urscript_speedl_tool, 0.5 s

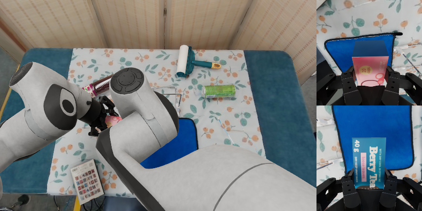R -65 668 200, 0 100 0, -16 0 -99, 49. L -163 663 215, 43 90 -6, 15 -1 99, 46. Camera 853, -1 92 39, 100 1 0

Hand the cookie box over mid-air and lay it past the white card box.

speedl(in_tool([0.013, -0.003, -0.078, -0.02, -0.02, 0.03]), a=5) # right
rq_move(14) # right
speedl(in_tool([0.023, -0.001, -0.010, 0.00, 0.00, 0.00]), a=5) # left
rq_move(237) # left
